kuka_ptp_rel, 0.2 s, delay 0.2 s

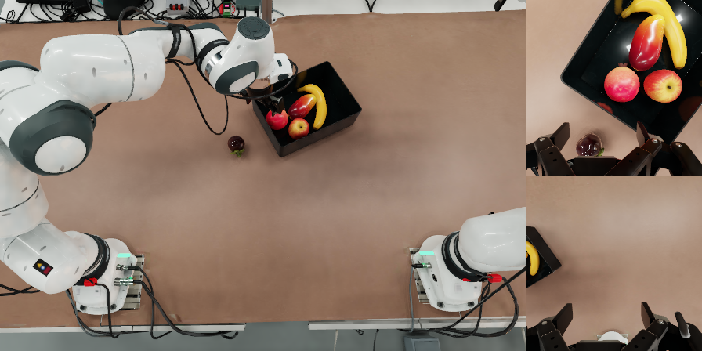R joints -2 0 -4 -89 0 84 -2, 528 -577 460, -11 0 -99, -5 -100 1, 89. L joints -35 27 -15 -101 11 131 -25, 456 34 158, 6 -4 -100, -51 -86 0, 90. Camera -95 22 1034, 34 1 -94, -1 -100 -1

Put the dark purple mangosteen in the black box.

R: GRIP(89.2)
L: PTP_REL {A1 0.40, A2 -0.76, A3 0.19, A4 -3.53, A5 0.01, A6 2.52, A7 -0.15}
